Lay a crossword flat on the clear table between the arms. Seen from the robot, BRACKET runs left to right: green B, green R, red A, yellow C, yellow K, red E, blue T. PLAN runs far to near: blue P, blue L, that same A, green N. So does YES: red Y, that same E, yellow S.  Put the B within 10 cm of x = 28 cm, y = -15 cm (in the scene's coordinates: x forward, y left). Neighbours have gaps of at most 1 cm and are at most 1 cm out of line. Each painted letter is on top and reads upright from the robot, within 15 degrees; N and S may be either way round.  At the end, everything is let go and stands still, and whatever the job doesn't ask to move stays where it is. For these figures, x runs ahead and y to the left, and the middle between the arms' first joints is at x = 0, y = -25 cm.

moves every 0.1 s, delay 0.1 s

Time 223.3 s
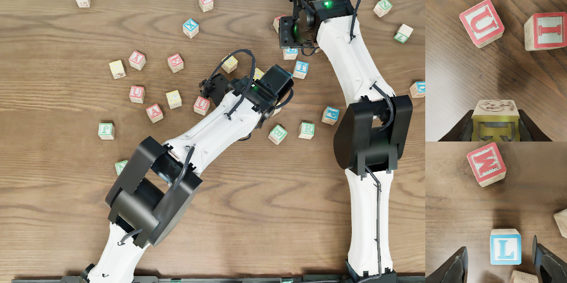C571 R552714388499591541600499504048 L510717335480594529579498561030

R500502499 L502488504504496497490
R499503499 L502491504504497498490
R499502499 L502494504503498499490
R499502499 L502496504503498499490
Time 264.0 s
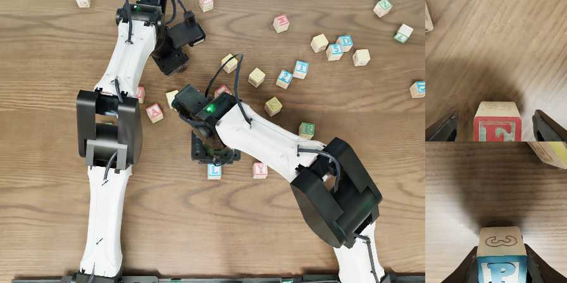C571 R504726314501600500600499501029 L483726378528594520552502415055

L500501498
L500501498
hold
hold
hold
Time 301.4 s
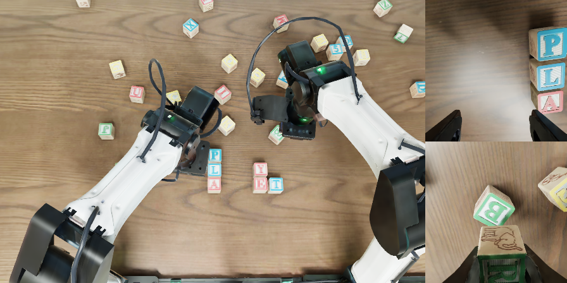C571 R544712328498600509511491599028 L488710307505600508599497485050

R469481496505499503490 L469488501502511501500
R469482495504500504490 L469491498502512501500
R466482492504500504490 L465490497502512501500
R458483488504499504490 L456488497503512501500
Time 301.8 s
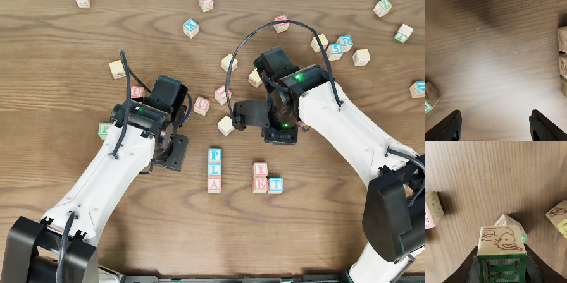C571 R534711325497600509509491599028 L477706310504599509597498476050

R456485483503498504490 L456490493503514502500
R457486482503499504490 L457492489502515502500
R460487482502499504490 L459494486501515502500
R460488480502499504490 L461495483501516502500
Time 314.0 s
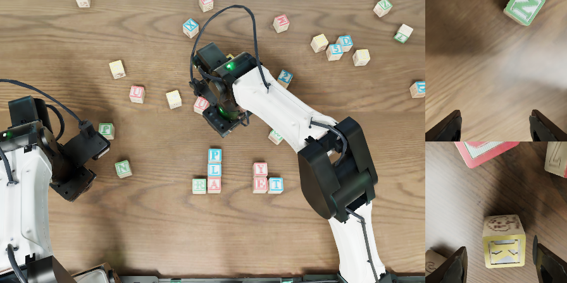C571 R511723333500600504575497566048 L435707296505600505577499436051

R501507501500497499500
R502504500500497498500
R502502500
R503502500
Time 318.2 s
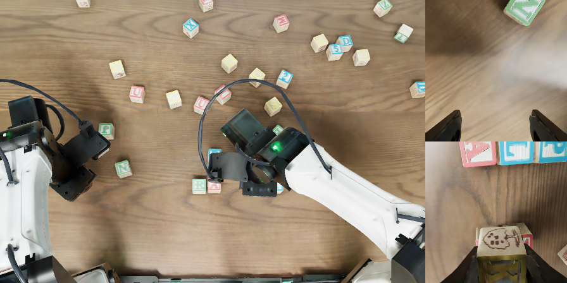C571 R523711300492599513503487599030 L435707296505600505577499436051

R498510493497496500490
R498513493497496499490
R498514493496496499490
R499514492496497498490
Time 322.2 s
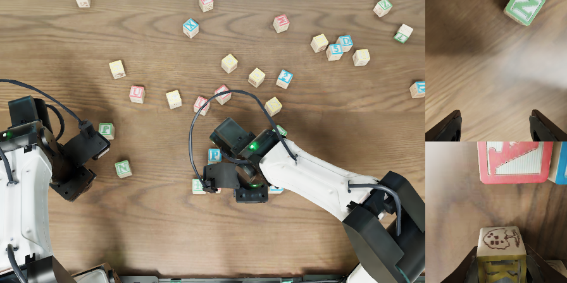C571 R522726296497600500498500600030 L435707296505600505577499436051

R500500502
hold
hold
R500500501500500500521 L501496506500502501500
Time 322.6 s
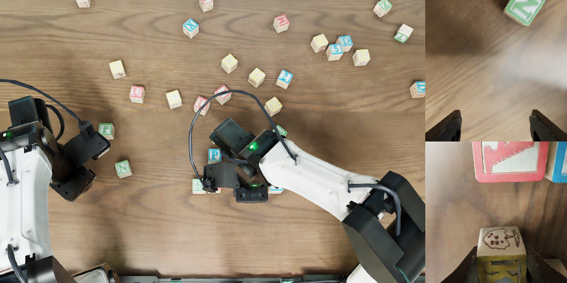C571 R522726297498600501499499600030 L435707296505600505577500436051

R500500501500500500521 L502492512501505501500
R499499501500500501514 L504491524501507501505
R498496501 L508491534501509502505
R498496501 L512495536500509501500
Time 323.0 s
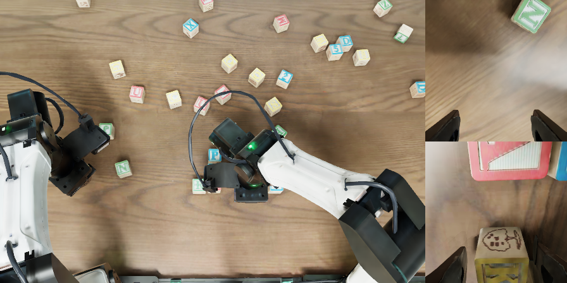C571 R522727297500600501499499600049 L435705301504600507575502434054

R498496501 L514496536500509501500
R498486501502500503500 L515497537500508502500
R498477501504500505500 L517497538500508502500
R498465502506500507500 L519497537500508502500
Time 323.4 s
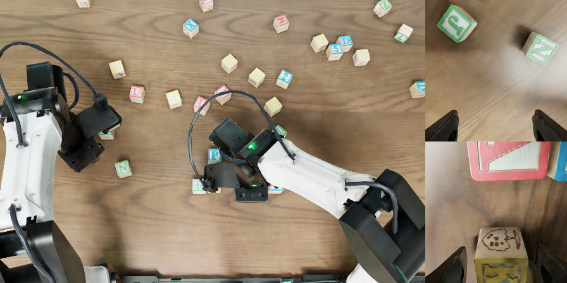C571 R522726297499600502499498600049 L439704312503600508567503426055

R498459501507500508500 L521498536500507501500
R499464508505507506500 L523499535500506501500
R499471517502515504500 L525501534500506501500
R501478529500521503500 L526502532500505501500
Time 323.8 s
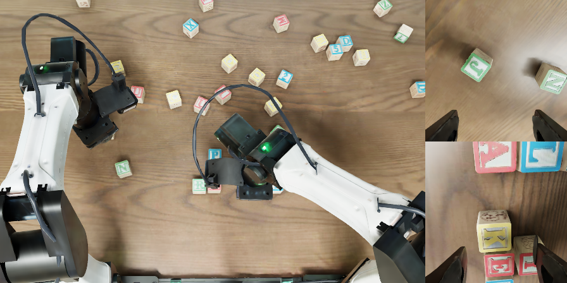C571 R521715298493599508501492600049 L445703324503600509559506420055

R504484538499524502500 L526503529500505501500
R506493532498520501500 L521503523499503501500
R508497531497519500500 L521504522499503502500
R510496533498519500500 L524505523499504502500
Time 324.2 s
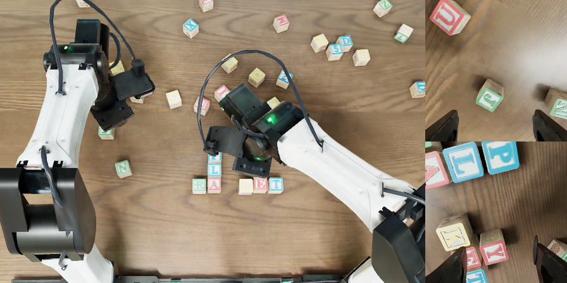C571 R521709310492599511522491597049 L452703333502599510554507416055

R509497531499517501500 L523505520500503501500
R513498531498518501500 L525506519500504501500
R516498533497520500500 L526506521500504501500
R514499531498518500500 L525507519499503501500
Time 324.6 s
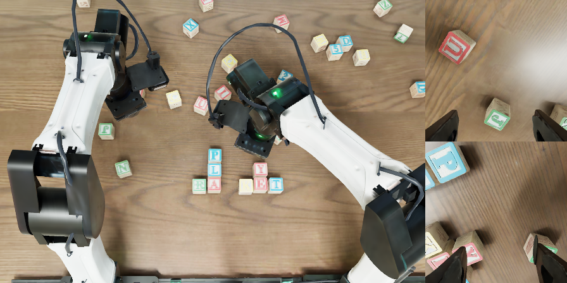C571 R524707321493599512539492592049 L459704339502599511548508413055

R516500531498518501500 L527508518499503501500
R519501532498519500500 L529508518499504501500
R519502529498517500500 L527507517500503501500
R521504529498518500500 L529508515500504501500
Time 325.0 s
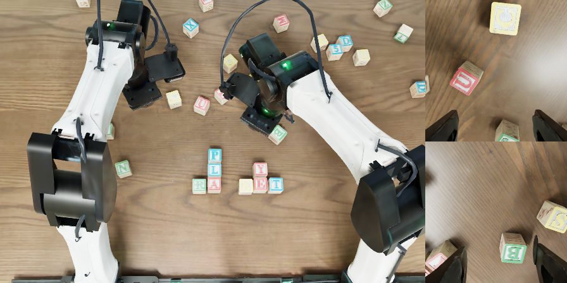C571 R528706332494599513556492583049 L466705345502599512543510410055

R522504529498519501500 L529509515500503501500
R522504528498518501500 L529509514499503501500
R521508523498518501500 L527512511499503501500
R518510517498518501500 L523513509499503501500
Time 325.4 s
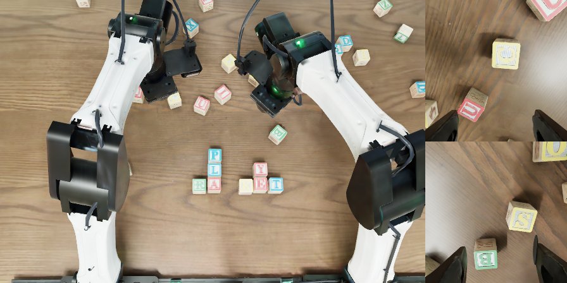C571 R535706342496599514570493571049 L474707350502599513538511408055

R516511514497517501500 L519512507499503501500
R512509510498513501500 L515510506
R508511506497508500500 L511512504498501501500
R504513502497505499500 L508514503
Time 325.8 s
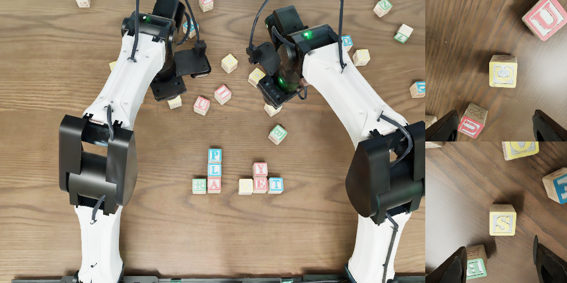C571 R538708346497599513579494561049 L478709351502599512535510407055

R503515501496503499500 L507516502497500502500
R503514500496502499500 L507517502497500502500
R503513501497502499500 L507517502497500501500
R503513501497502499500 L507516502
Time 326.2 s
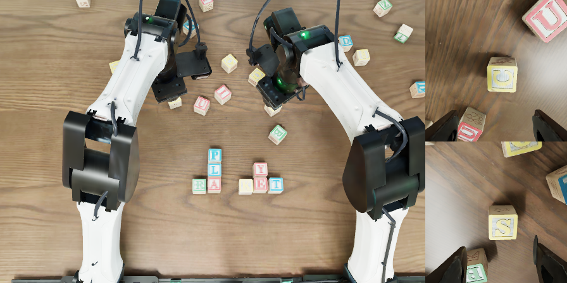C571 R539712346498599511580495560049 L478712351501600510535509407055

R503512501497502499500 L507514503498500501500
R503510502 L507512501
R503507502 L507512501
R503504502 L507508501
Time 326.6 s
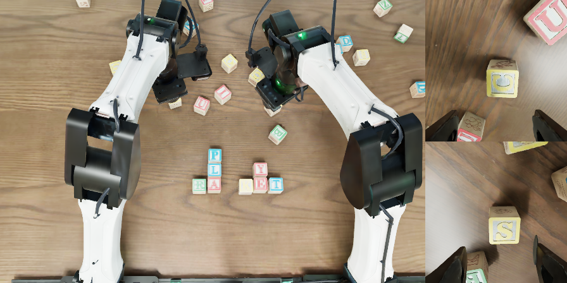C571 R539714346498600509580496559049 L478714351501600509535508407055

R503504502 L507507501
R503504502 L507507501
R503504501 L507507501
R503504501 L506506501
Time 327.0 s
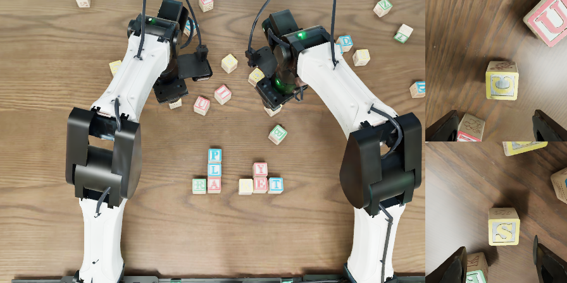C571 R539714347498600509581496559049 L479715351501600508534507406055

R503503500 L503503501
R502501500
hold
hold
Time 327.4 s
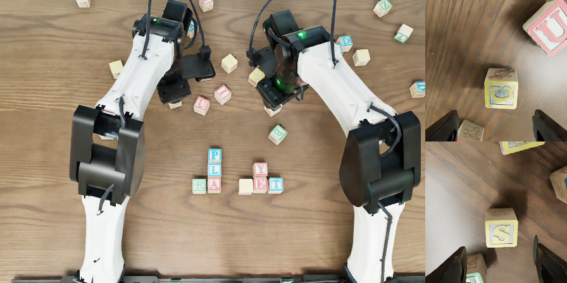C571 R539715347499600508581496558049 L480716352500600508535507407055

hold
hold
L500510498497501500500
L501520496495501500500
L501527496494501501500
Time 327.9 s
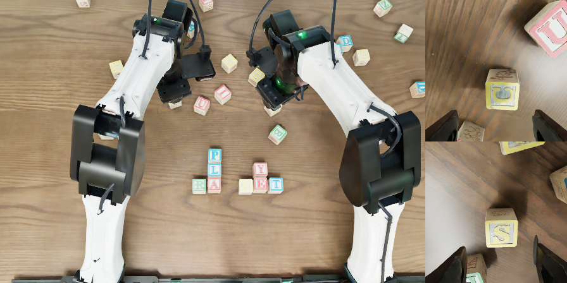C571 R539715347499600508581496558049 L480717352500600507535507407055

L501528496494501501500
L501522497496501500500
L502515500
L502508501
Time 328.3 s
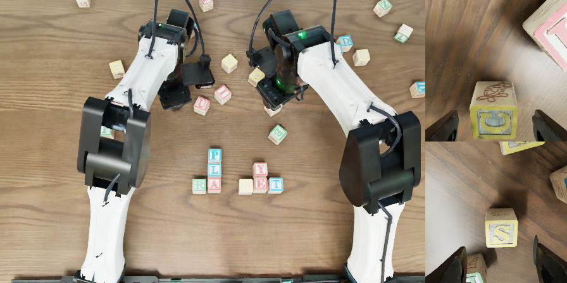C571 R539715347499600508581496558049 L480725351498600501535501406055

L501505499
L501504498
L501503498
L501503498
L501504498
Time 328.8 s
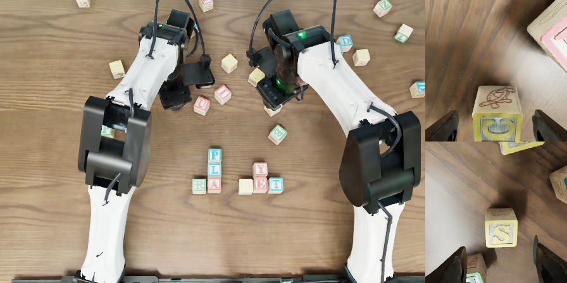C571 R539715347499600508581496558049 L480726351499600501535502406055

L501503497
L501503496
L500503496
L501502497
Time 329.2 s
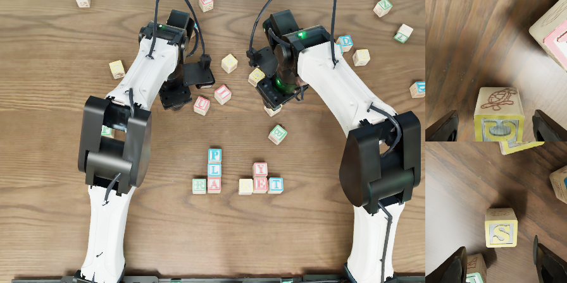C571 R539715347499600508581496558049 L480726351499600501535502406055

L501501498499501499460
L501501499499500499460
L501501499499500500480
L500501499499500500486
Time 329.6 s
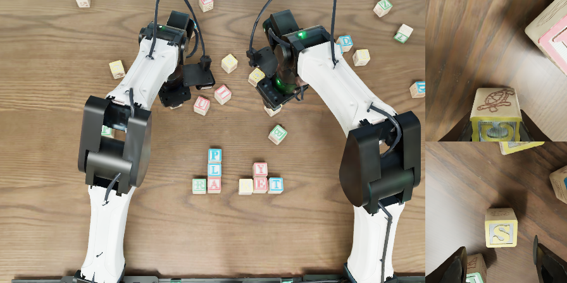C571 R539715347499600508581496558049 L480727351499600501535501406030

L500500500500500500486
L500500500500500500486
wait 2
L500488500502500500490
L500475500504500499490
L500460502507500498490
L501445502510500497490
L511441499512503497490
L520445493511506497490
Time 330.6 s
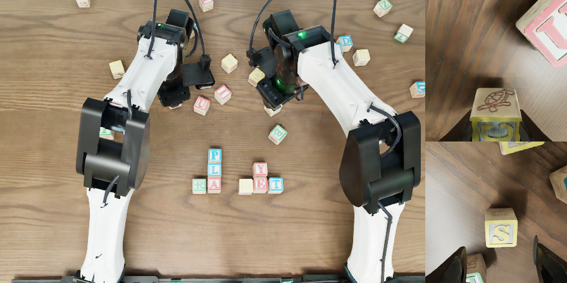C571 R539715347499600508581496558049 L480722350500600502534502406029

L528460481508507498490
L531472473505507498490
L531477471504505498490
L530475473506504497490
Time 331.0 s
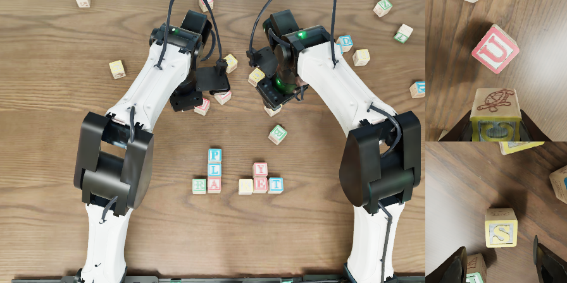C571 R539715347499600508581496558049 L489715342501600504525504403029

L529474472507502497490
L527474471507502497490
L525476470506502496490
L523478469506502496490
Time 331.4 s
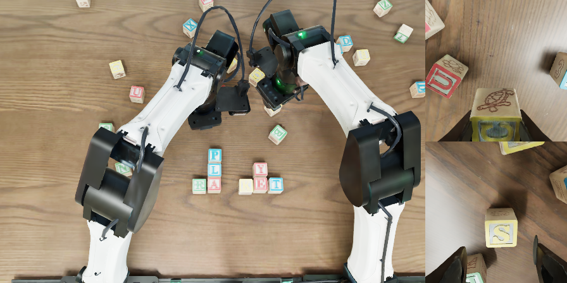C571 R539715347499600508581496558049 L500713332502600505517505402029

L520480470506501496490
L520481468506501496490
L518482466505501496490
L516483468505501496490
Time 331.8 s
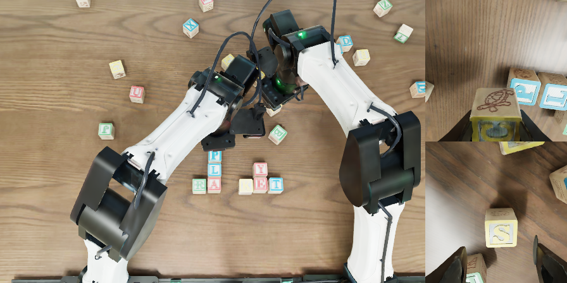C571 R539715347499600508581496558049 L507712320503600506511506401029

L514484467505501495490
L513485466505501495490
L511486467505501496490
L510490473505502495490
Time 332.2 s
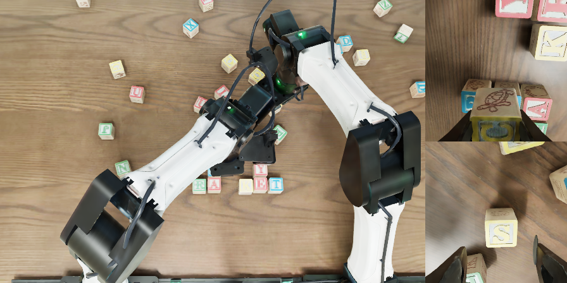C571 R539715347499600508581496558049 L511712307505600506505506400029

L506493479505501496490
L503494483504501496490
L503492489504500496490
L502493496504499497490
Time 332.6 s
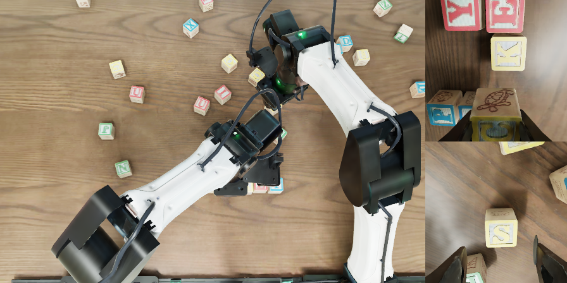C571 R539715347499600508581496558049 L513714298506600507500507400029

L502494500503498498490
L501496502502497499490
L501498502502497499490
L501501502501497500490
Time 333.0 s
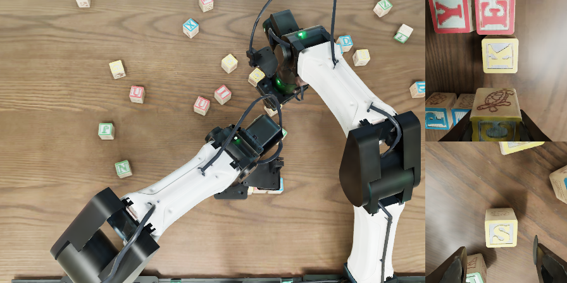C571 R539715347499600508581496558049 L514715297506600507499507400029

L501504502
L500505502500498501490
L500503502
hold
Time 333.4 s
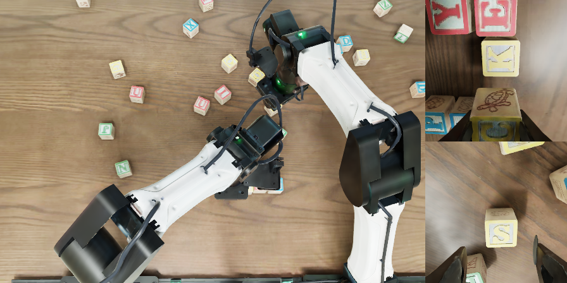C571 R539715347499600508581496558049 L514717297505600506499506400029

L501497502
L500497502502498499490
L501497502502498499490
L500497502
L500497501
